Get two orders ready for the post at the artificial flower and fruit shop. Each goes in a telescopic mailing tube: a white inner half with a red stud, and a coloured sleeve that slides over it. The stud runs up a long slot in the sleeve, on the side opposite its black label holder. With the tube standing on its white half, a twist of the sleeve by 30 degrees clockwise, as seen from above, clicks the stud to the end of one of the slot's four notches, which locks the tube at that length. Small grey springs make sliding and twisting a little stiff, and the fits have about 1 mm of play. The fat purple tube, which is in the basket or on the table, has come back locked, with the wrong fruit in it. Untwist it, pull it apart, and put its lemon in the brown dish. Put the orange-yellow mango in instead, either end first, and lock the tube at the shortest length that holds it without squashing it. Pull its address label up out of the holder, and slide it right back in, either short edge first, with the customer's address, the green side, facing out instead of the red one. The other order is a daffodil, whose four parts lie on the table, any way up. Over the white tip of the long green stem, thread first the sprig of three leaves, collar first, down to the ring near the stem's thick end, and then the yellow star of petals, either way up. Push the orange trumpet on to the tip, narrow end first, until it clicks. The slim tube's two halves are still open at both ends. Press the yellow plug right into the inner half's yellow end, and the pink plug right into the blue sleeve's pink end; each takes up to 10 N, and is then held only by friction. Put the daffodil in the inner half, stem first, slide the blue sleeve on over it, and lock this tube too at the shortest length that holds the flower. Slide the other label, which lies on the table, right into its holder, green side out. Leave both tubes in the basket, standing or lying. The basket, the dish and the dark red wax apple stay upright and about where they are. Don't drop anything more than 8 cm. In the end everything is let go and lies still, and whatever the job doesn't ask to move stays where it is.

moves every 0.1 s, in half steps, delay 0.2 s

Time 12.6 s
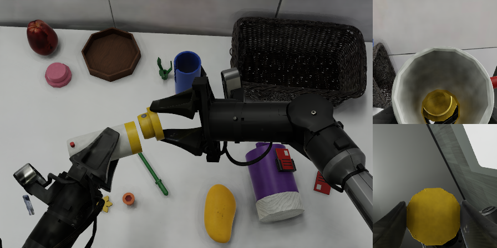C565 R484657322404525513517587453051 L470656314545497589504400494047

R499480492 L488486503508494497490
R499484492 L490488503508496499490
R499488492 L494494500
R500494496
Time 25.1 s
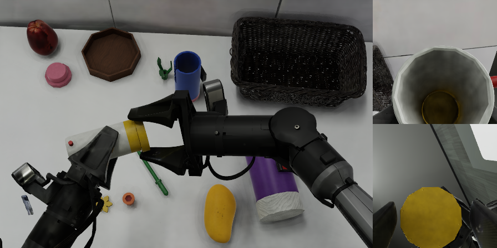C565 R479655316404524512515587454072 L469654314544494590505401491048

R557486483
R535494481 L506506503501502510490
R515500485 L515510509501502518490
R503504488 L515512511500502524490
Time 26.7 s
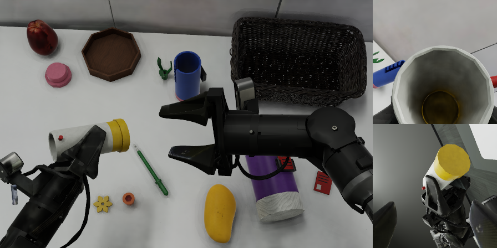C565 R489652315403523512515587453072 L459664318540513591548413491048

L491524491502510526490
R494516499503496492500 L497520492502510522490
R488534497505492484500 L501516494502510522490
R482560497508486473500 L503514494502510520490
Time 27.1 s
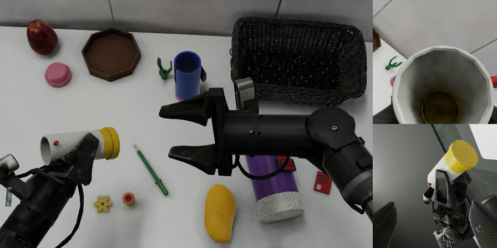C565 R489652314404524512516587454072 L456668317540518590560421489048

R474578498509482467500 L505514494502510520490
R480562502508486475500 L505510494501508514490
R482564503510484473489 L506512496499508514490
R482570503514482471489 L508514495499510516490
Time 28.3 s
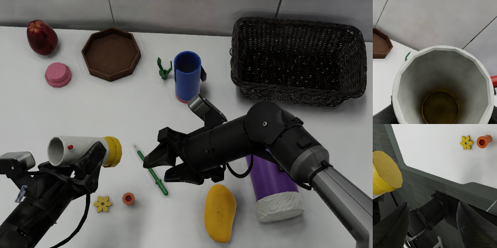C565 R483686310427568491568571482043 L458674318544529585579443478048

R499576512523472466492 L558520521503534542490
R499574514523472466490 L564522525503536540490
R501572514523470466493 L568526526501538540490
R499548514516480479500 L548514518502528526490
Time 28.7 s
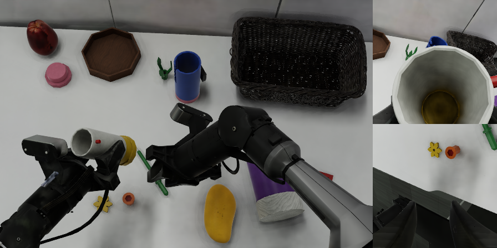C565 R484699310444582488582557501030 L466679322548540578586463466048

R497524512511490489500 L527504506501518514490
R495506508506496498500 L512498499500508504490
R493500509 L510496497
R493500509 L508496499
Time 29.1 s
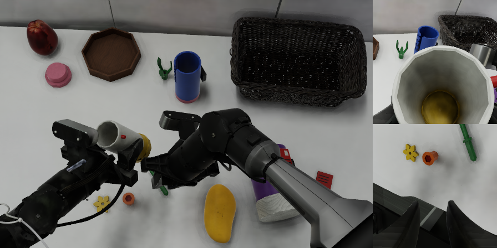C565 R485705311453587488587548511027 L471682324551545573586474456048

R493500509 L506494500
R495502506 L506496500
R496502502 L504498498
hold
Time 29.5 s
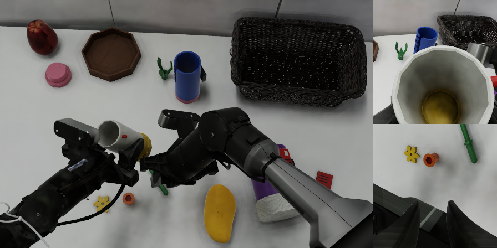C565 R484705311453587488587548512027 L472681325552545573586474455048

hold
hold
hold
hold
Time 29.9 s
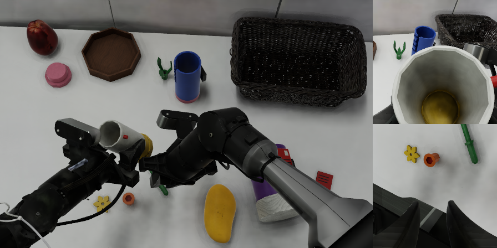C565 R484705311453587488587548512027 L472681324552545573585474455048

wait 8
L482494499
L462488497
R504510500502496496500 L445482492
R508518499503494492500 L436486483
R517530491505490486500 L444494479
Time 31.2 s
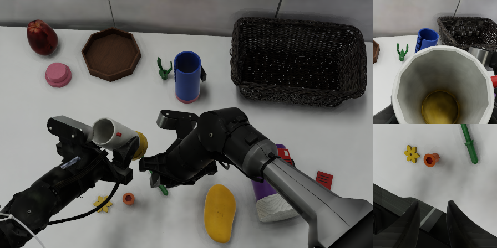C565 R484705311453588488587548512027 L467679325552543573585473455048

R525534484506486481500 L452502476
R534540477506484479500 L472506482
R540544473506482477500 L489508487
R536538477506484479500 L497508492
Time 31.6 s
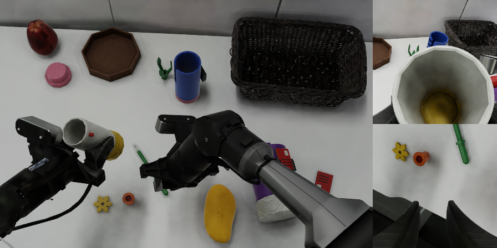C565 R487710310462592488589540520027 L459676323552544573585473455048

R531528483506486481500 L498510494
R523520492507488485500 L498510494
R518518497507488487500 L498506494
R512518501507488487500 L498504496
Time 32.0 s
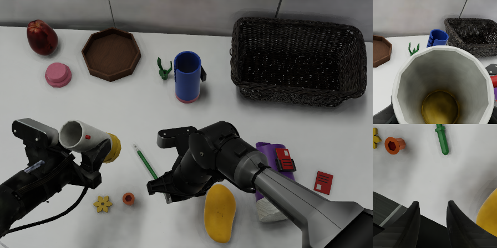C565 R491715307473596489591529530027 L459677322552544573585473455048

R508520503507488487500
R499526514509484485500
R490526527513482485500
R481526534515482485500
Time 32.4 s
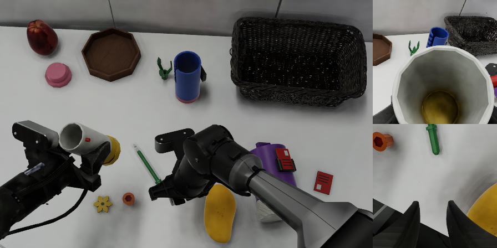C565 R493718308480598491590522538027 L458678321552545572585474454048

R479526534515486487500
R480522530511488491500
R484520523509492491500
R488516519507494493500
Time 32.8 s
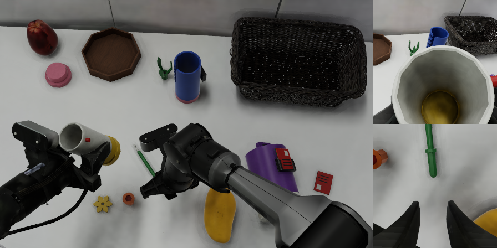C565 R489723314487599498587512548027 L458678321552545572585474454048

R493510513504498496500
R495510508502500498500
R497510506502500498500
R495514506
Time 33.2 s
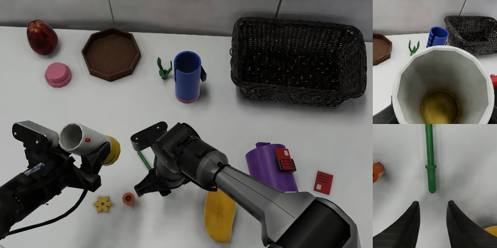C565 R487725316489599501585509552027 L458678321552545572585474455048

R495514506
R493514509504500500500
R495510506
R496506504
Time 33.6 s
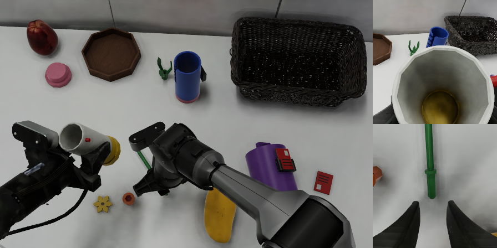C565 R486727317490600502585507552027 L458678321552545572585474455048

R498502502
hold
hold
R496518500503502494500
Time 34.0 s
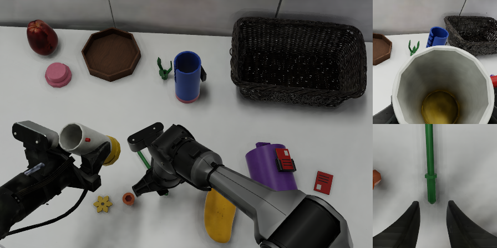C565 R485728318490599503584507553027 L458678321552545572585474455048

R494532499505500492500
R494532499505500492500
R496530500503500494500
R498524502
R498522502
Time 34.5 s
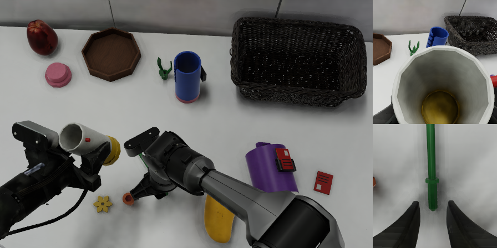C565 R485733317495600505584502554027 L458678321553545572585474455048

R498520502
R498514502
R500514500
R500516500
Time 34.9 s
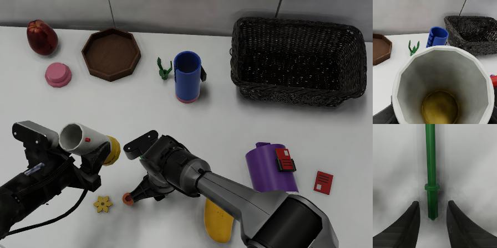C565 R484736318495600506584501554027 L458678321553545572585474455048

R502518500
R502516498
R504510498
R504506498
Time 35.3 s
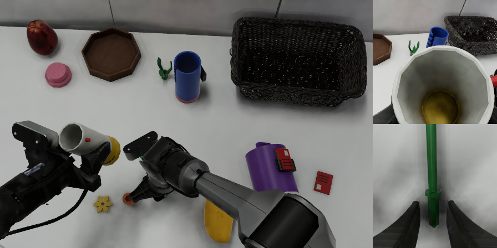C565 R484738318495600506584501554027 L458678321553545572585474455048

R506504496
R506504496
R506504496
R506504498
R504502498500500498473
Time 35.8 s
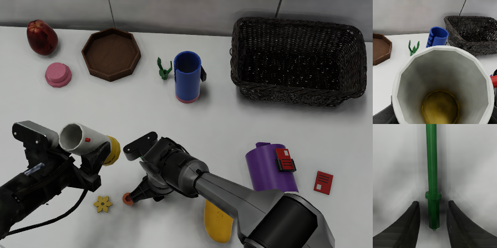C565 R484739318495600506584501554027 L458678321553545572585474455048

R502502498500500498473
R502502498500500498487
R502500498500500500491
R502500498500500500491
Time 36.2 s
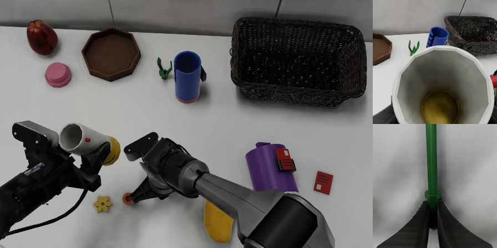C565 R484739318495600506584501554009 L458678321553545572585474455048

R502502498500500500492
hold
hold
hold
hold
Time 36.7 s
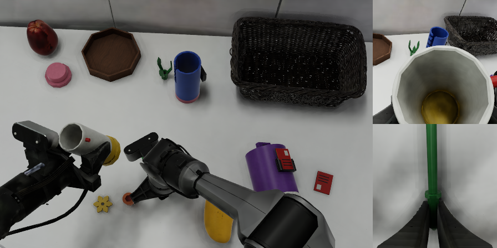C565 R484739318495600507584501554009 L458678321553545572585474455048

R502480500
R502458498
R503444494
R505434490500500500492
R513440469498500498492
R526450448496500496492
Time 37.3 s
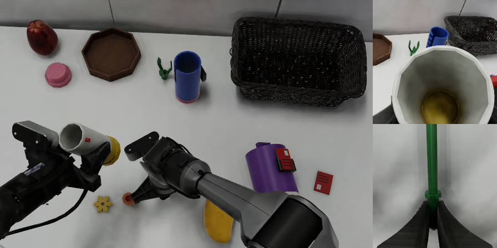C565 R485734317496600506584500554009 L458678321553545572585474455048

R522468454
R526476450
R529478441498500498492
R527480444
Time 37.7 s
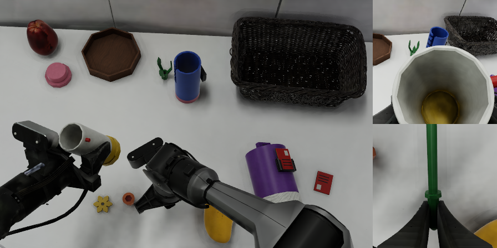C565 R489729309499600503584499554009 L458678321553545572585474455048

R516478449 L522498518500508506490
R508478451 L541498535499516510490
R491478465504502506491 L558500551499522514490
R476476478507500507492 L569504555499526516490
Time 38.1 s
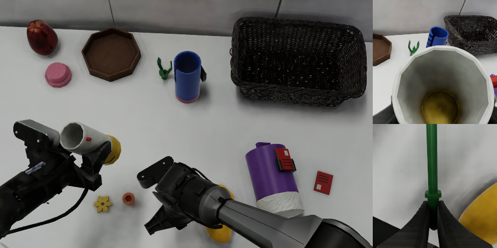C565 R495727298501600501584498554009 L460678324553546571585476452048

R467476489507500509491 L575506554501526516490
R474480496507500507491 L555506538501520512490
R480480498507500507491 L555512536501520512490
R482478496507502507492 L561520537501524514490
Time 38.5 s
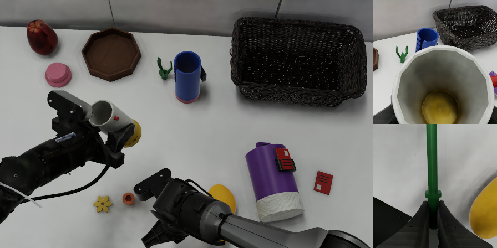C565 R492725293500600503584499554009 L470679333558551564580481443048

R479476494507500507492 L572524544501528516490
R484480495505500508491 L555518532503522512490
R488486501502500506491 L557522529503522512490
R492488505 L563530531503524514490
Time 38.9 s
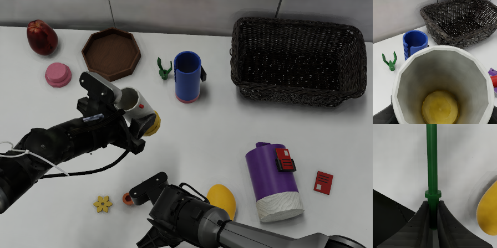C565 R490723291498600505584499554009 L479683339561555557574486434048

R492488505 L573536536503526514490
R492488505 L554528524503520510490
R492488505 L554532522503522510490
R492490505 L560538523503524510490
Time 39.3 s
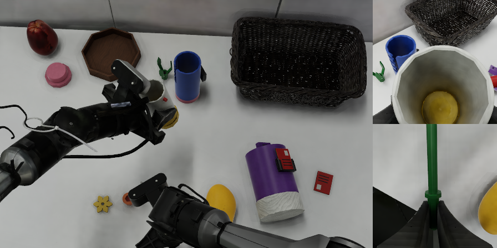C565 R490723291498600505584499554009 L488688345563559550566491426048

R494492504 L570544526503526512490
R494494504 L554534518501520510490
R508492503 L551538514501520510490
R522488504 L555546513503522510490
